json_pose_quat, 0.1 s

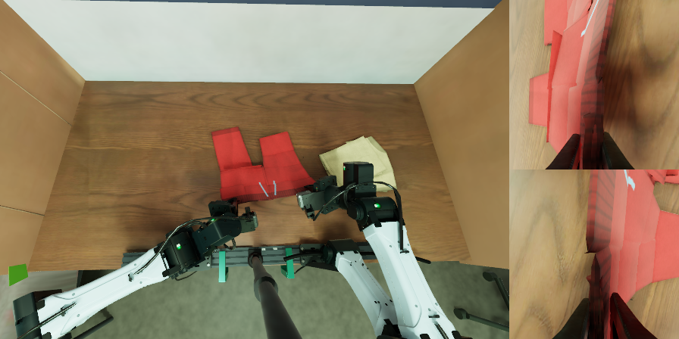R 208 -175 145, 37 37 -85, 87 19 46, 13. L 169 69 144, 65 -34 -68, -74 -12 -66, 12. Camera 65 30 785, 32 -4 -95, -3 -100 4
{"right": {"position": [0.208, -0.175, 0.145], "rotation": [0.039, 0.576, 0.770, 0.270], "gripper": 0.013}, "left": {"position": [0.169, 0.069, 0.144], "rotation": [0.121, -0.644, 0.651, -0.384], "gripper": 0.012}}

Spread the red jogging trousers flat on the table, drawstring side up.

{"right": {"position": [0.196, -0.182, 0.126], "rotation": [0.002, 0.588, 0.780, 0.214], "gripper": 0.000}, "left": {"position": [0.140, 0.051, 0.124], "rotation": [0.023, -0.687, 0.637, -0.350], "gripper": 0.000}}
